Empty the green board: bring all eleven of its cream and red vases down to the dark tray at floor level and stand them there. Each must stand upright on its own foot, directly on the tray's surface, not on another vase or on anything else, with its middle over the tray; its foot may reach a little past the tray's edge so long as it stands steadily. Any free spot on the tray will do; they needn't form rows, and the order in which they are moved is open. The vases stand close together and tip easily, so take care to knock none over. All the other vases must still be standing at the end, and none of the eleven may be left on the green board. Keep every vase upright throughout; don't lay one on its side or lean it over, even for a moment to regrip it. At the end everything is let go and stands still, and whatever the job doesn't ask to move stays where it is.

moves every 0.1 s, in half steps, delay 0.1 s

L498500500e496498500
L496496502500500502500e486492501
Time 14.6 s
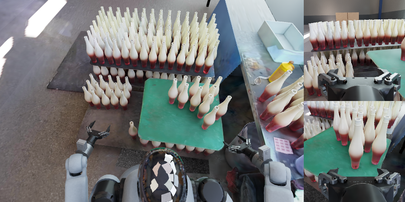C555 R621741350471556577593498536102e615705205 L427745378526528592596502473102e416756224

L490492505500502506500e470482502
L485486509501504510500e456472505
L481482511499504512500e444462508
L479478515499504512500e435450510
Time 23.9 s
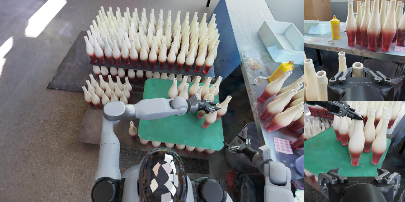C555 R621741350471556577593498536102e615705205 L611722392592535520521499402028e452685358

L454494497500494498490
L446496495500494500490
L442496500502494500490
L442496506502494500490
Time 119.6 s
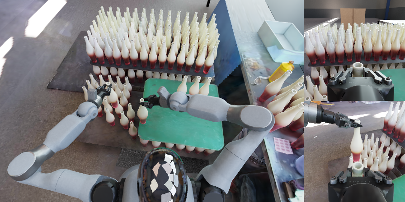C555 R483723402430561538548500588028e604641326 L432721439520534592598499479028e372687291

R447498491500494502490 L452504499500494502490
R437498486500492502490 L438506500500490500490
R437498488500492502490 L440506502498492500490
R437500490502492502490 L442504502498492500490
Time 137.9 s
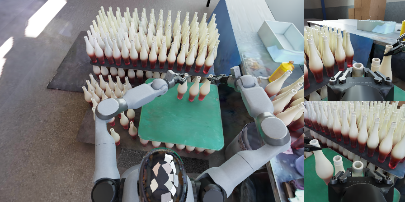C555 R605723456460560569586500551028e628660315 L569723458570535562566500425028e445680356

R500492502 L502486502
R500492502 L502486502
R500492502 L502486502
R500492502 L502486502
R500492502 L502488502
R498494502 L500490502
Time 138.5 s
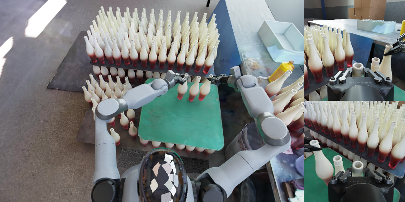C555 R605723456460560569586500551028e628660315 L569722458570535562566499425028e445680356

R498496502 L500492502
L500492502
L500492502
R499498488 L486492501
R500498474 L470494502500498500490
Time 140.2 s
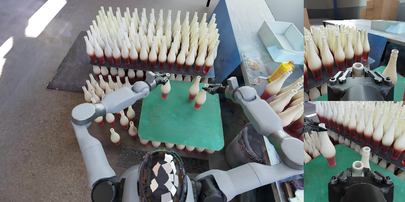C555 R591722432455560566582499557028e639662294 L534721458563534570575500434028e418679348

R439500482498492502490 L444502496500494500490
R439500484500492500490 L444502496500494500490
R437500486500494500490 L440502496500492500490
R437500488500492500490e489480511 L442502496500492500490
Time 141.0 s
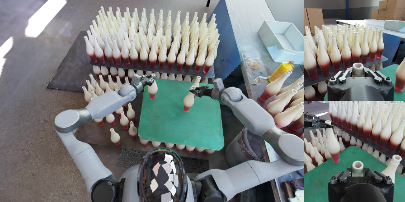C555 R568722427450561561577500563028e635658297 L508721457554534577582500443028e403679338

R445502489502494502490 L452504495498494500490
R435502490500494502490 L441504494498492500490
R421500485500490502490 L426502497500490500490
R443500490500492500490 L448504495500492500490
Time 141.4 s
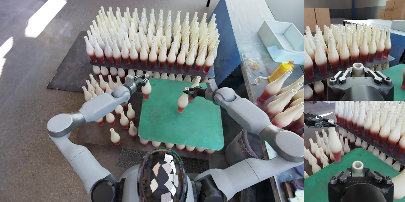C555 R557722425447560560575500566028e633655300 L496721457549534580585499448028e397679333

R447502489500492500490 L450504495500492500490
R437502490500492500490 L443502494500492500490
R425502485500490502490 L426502499500490500490
R445502487500492502490 L448502499500494502490
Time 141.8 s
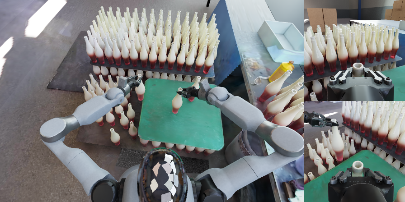C555 R546722424444561557571500570028e630653305 L484721456544534583589499454028e391679327

R447504489500494502490 L450502495498494502490
R437502490502494502490 L441502494498492500490
R423500483502490502490 L426502497500488500490
R445502487500492500490 L450504497500492500490
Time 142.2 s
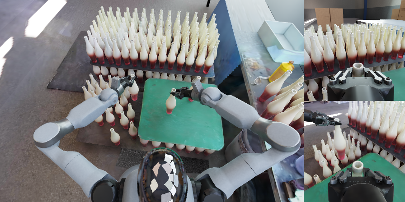C555 R534722422442560555568500573028e627651309 L471721456539534586591499459028e387680321

R451502491500494500490 L458504497500494500490
R449502491500494502490 L452502495500494500490
R439502488500492502490 L440502496500492500490
R439502488500492502490 L440502496500490500490
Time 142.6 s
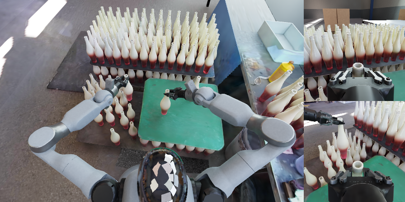C555 R525722420440560552565500576028e623649313 L460721456534534588593499464028e383681316

R433500486500492502490e480502529 L438504496498490502490
R429500486500492500490e478504531 L432504496498490502490
R427504483500490500490 L426502497500490500490
R449506487498492500490 L446502497500492500490
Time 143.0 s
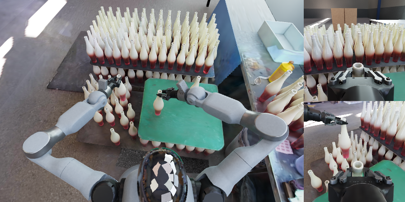C555 R512722418437560549561499579028e618648319 L447721455527534590596499471028e380682311

R449504489498494502490 L446504499500492500490
R439500492500494502490 L440502498500492500490
R427500487502492502490 L422504497500490500490
R449498493502494502490 L446502497498492500490
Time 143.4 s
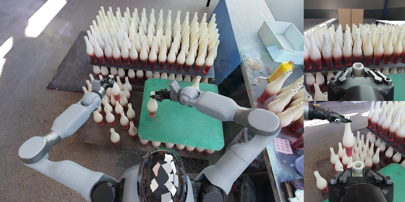C555 R501723415435561545557500582028e613647324 L435721455522534592597499477028e377683306

R449498493500494502490 L448502499498492500490
R441498494500494502490 L440500498500492500490
R427498489500492502490 L422504497500488502490
R449500493 L444504498500492502490
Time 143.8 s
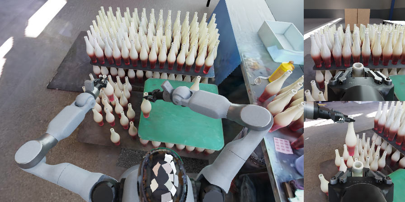C555 R489723413433561542553500585028e607646328 L423721454516534593599499483028e375684301

R456498495500496502490e481510521 L456502499500494500490
R452500495500496502490e479512523 L450502497498494500490
R441500490500494500490 L436504498498492500490
R443504490500494500490 L436502498500492500490
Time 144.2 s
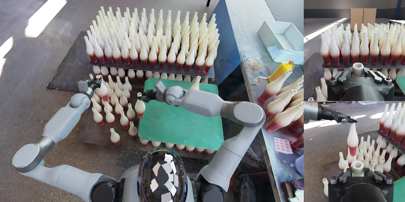C555 R479722412431560540551500586028e601646333 L412721454511534593599499488028e374685298

R445502491500494500490 L438502498500492500490
R445502491 L438502498500492500490
R443500492500496502490 L438502498500492500490
R443500492500494502490 L438504496498492500490
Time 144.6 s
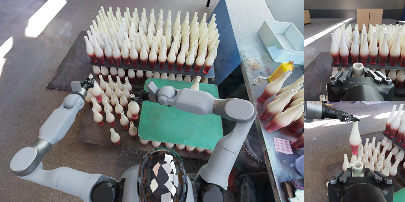C555 R468723410430561538548500588028e593646337 L399721453506534594600499494028e373686295

R443504494 L440506496498494500490
R441504492500496502490e468520526 L438506498500494500490
R443512492500494502490e472528528 L436512498500492500490
R447520491 L438516498500492500490
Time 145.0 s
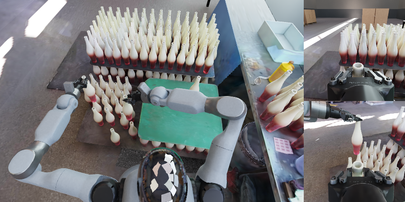C555 R457723408429560536544500590028e586648342 L387721453501534594600499499028e372687292

R453530493498496500490 L442522498498494500490
R453534491 L442526498498494500490
R460538497e478542529 L442532496500494500490
R462542496500498502490e482550529 L444538496500494502490
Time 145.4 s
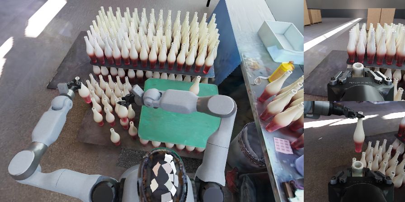C555 R448729407428561534542500591028e579652346 L376724453497534594600499503028e372687291

R470550494 L450544495
R476556494 L454548497498496500490
R480554497500498502490 L460552497
R486558499e495558522 L464558498498496500490
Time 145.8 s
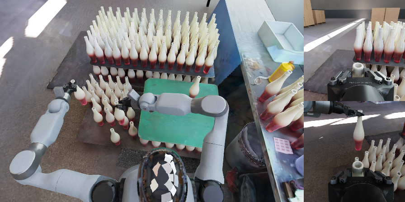C555 R442738405427560533541500591028e576660351 L366732452494534594600500506028e372689292

R490560499e501566522 L472560500
R492560497 L476564500
R494560496 L480566497
R496558498 L484568497498498500490
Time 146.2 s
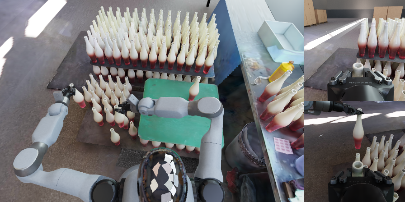C555 R440749405427560532540500591028e575670355 L360742452493534594600500508028e373690294

R500562500e505560512 L490568497
R500562500e507568512 L494568498
R500562498 L494570498
R500560496 L496570498
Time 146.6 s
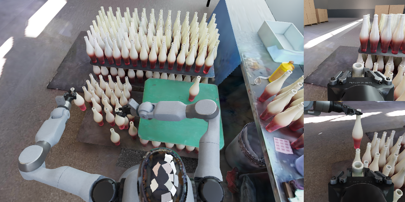C555 R440761406427560533540499591028e574679357 L358754452492534594600500509028e374692298

R498558498 L498570498
R500560498e500554504 L500568498
R500566498e500560504 L500574496
R500572496 L498580496e519512541
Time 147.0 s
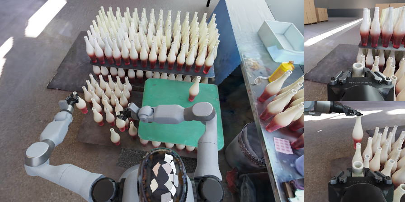C555 R440772406427560533540499592028e573688358 L358766452492533594600500509028e376696303

R500574496 L498586496e521512549
R500554494 L498562496
R500550496 L496554496
R496550496 L494556498
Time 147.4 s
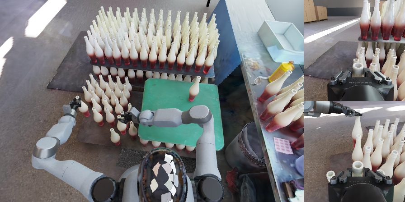C555 R440783406427560533541500591028e571696358 L358780452492534594600500508028e379699311

R498560494 L500568498
R498558494 L498562498e527518542
R498538494 L496540498e522504537
R500530496 L498534496
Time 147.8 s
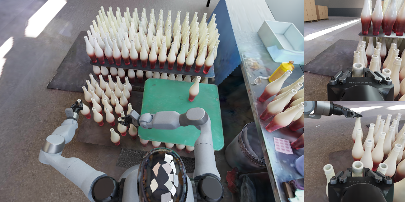C555 R440792406427560533541500591028e569701358 L358790452492534594600498509028e382703316

R498528496 L492528499
R498530494 L498534498
R498522494 L500524498e515506523
R498516494e488498501 L498516500e517500523
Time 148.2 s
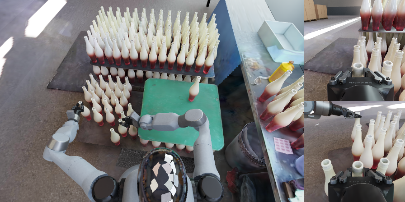C555 R440798406427561533541500591028e568704358 L358796451492534594600499509028e385706320

R498514496e488496501 L498516500
R498514494 L494514498
R498510498 L496516496
R498510496 L498512498
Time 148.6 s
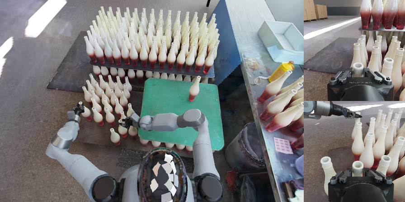C555 R440801406427561533541500591028e566704358 L357799451492534594600500509028e388707323

R498508494 L500506502e513496517
R496508494 L498506502e515496519
R496508494 L500510500
R498510494 L496508498
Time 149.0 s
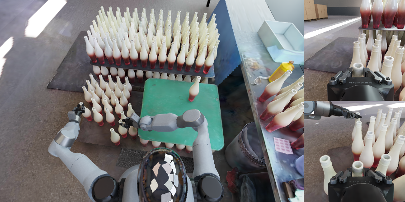C555 R440802406427561533541500591028e566705358 L358801452492534594600499509028e390708325

R498506494500498502534 L496506498500498500535
R498504494500498502534e494496500 L498506498498498500535
R498504494500498500529e494494500 L500508496498500500530
R502508494500500498511 L504512496498500500512
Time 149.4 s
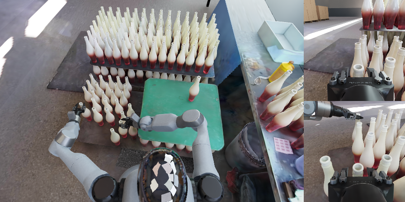C555 R440802406427560532540500591054e565705358 L357800452491533594600500510054e390708326

R502508494 L504514494
R501508492 L504514494
R501510490 L504514494
R501510490 L502514494
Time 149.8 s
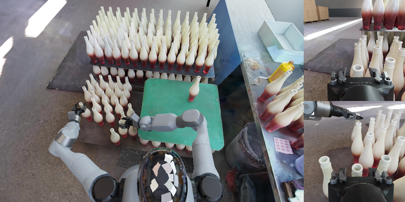C555 R440802406427560533541499591060e565705358 L357800452491533594600500510061e390708326

R501508492 L502514494
R501508492 L500512494
R501508492 L500510494
R501508492 L500510494
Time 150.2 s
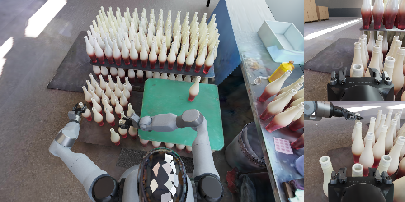C555 R440802406427560533541500591060e565705358 L357800452491533594600500510061e390708326

R502506494 L500510494
R502504498 L500510494
L500508496
L502506496
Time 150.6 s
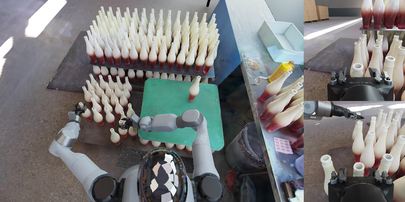C555 R440803405427560533541500591060e565705358 L357801452491533594600500510061e390708326

L502504498
hold
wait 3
R510478497 L500496498
R518456493 L500490496
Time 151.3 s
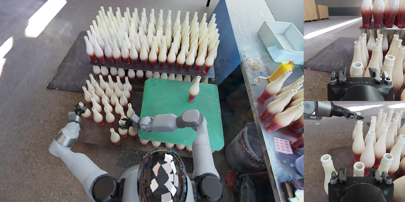C555 R440803405427560532541500591060e566704358 L357801451491534594600500510061e390708326

R528436496500504502500 L500486494
R534430500500506502500 L500486494
R540434499 L502488494
R544440505502506500500 L502486494e500476504
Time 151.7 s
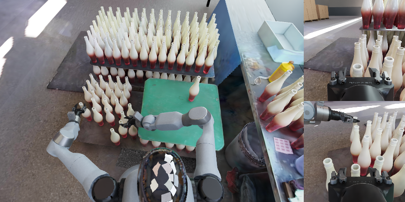C555 R446794404428560534543501590060e572698358 L357799451491534594600500510061e389706325

R553446513502508500500 L500484494e500474504
R555450515500508500500 L504484494
R539462514500506502500 L504488496
R537462512502508502500 L500488494
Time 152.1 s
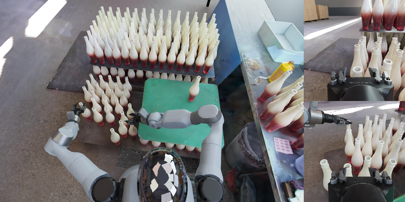C555 R458783407430560538548500588060e583690356 L357796449491534594600500510061e388701325

R547460513502510500500 L501484492
R555452517500510500500 L501480490
R539462514500506500500 L502486494
R539462514502508502500 L502484494500498498500
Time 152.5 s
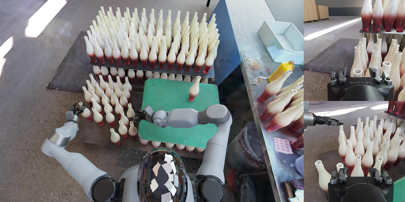C555 R467777410433560543554500584060e592685352 L358793448491534594600500510061e387698323

R549458513502510502500 L499480490
R557454518500512500500 L499478488
R539464514500508500500 L499486490
R539462514502508500500 L499486490
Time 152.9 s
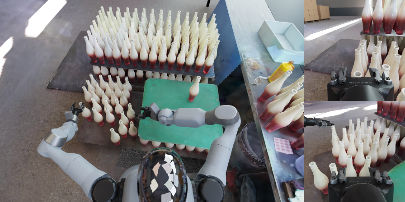C555 R477770413436560547560501580060e599681348 L357790446490534594599499511061e385694321

R549458513502510500500 L499482488
R557452518502512500500e548486469 L497480488500498500500
R539464512500508500500e535494478 L499486492
R537462512500508502500 L501488492
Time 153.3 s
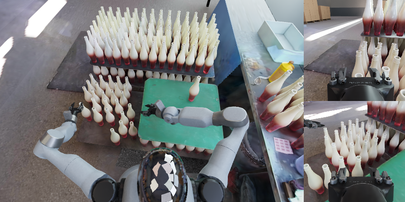C555 R486764415439561552565500576060e606678344 L357787444490534593599499511061e384691319

R547458515502512502500 L497484490
R559452520502514500500 L495482488
R539464510500508500500 L499488492
R539460514502510502500 L499490492498498500500
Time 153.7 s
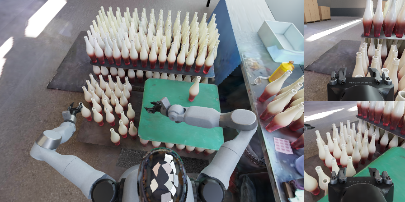C555 R497757419444561556571500570060e613676338 L356783443490534594599499511061e382688316

R549458515502512500500 L499488490e484494473
R557452518502514500500 L499482490e482496469
R537462514502508500500 L498486494
R539464512502508500500 L502486498
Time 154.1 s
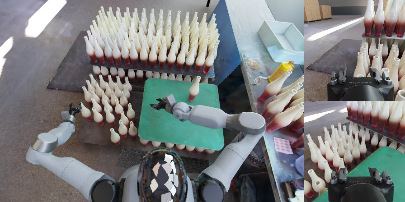C555 R507750422449560561577500564060e619673333 L356781440488535593599500512061e380687312

R549458515500512500500 L502486496
R557450520502514502500 L497486492
R537460514502510502500e523500477 L500490494
R541464511502510500500 L498492494500498500500
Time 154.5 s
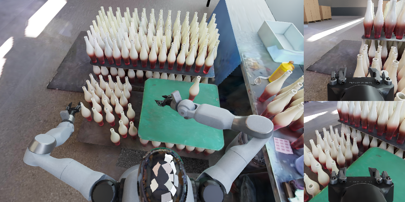C555 R517743425454560565582500558060e623671328 L356779440489535593599499512061e379686309

R547460513502512500500 L500492494
R559452518502514500500 L499490492e489502477
R539462514502508500500 L500492494e491504479
R539460516502510500500 L500490496
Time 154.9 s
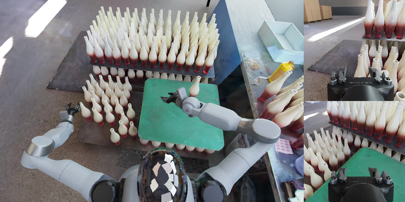C555 R527737427459560569586500551060e627671323 L355777438488535593599500513061e378685307

R551458517500512500500 L502490498
R562448522502514502500 L500490496
R543462517502510502500 L500494496
R541462515502510500500e505480482 L500496494
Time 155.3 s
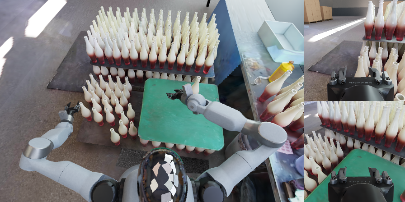C555 R536731430465561571590501544060e630669318 L355775438488534593599499513061e377685305

R551458517502512500500e507476478 L498494494
R549460519504510498500 L498494496
R547468517502510500500 L500496498
R549468515500512500500
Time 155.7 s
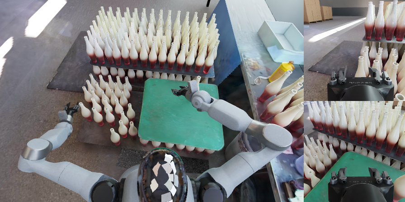C555 R545724433470560574593500538060e631667314 L355774437488534593599499513061e376684303

R559468518500512500500
R557470520502512500500
R559478520502512500500e503482482
R559486518502512500500e501480482
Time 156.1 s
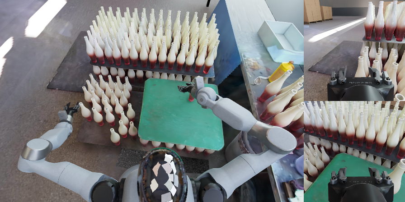C555 R556720436476560576595500530060e633666311 L355774437488534593599499513061e376684303

R564486522502514500500
R564488522502512500500 Le496506492
R563492520502512500500 Le496506492
R563496518500512500500
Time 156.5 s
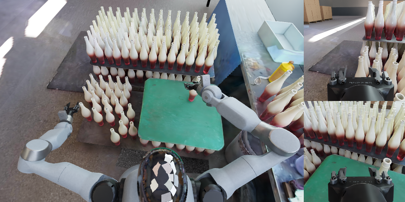C555 R567718439482560578597500523060e634664308 L355774437488535593599500513061e376685302

R561496518500510500500e501490488
R561494518502510500500e499486488
R541492513502508500500
R531492512
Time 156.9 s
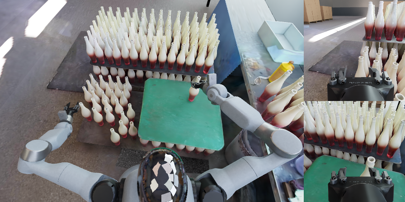C555 R579719442487561579599500516060e635664306 L355774437488535593599499513061e376685302

R531492512502504500500
R537496512502506500500
R529496508e496484496
R524496506500504500500e494480496
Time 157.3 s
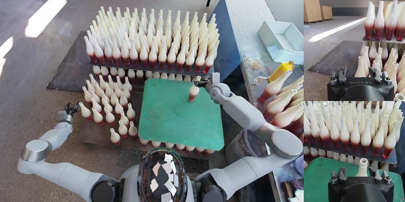C555 R584719444489560579599500514060e635663305 L355774437488535593599499513061e376685302

R521492509
R515490509
R512492507
R512494505502502500500
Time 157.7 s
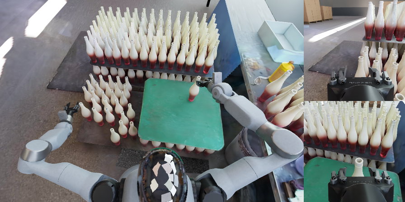C555 R588719445490560579599500512060e634661305 L355774437488535593599499513061e376685302

R512494505e492480499
R512494505e490478499
R512490505
R506492506
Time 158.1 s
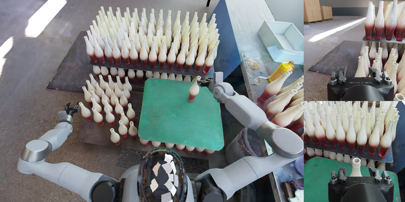C555 R589719445490561579599500512060e633659305 L355774437488535593599499513061e376685302

R502492504
R500492504
R500492504
R500492504
R500492504
R500492504
R500494502
hold
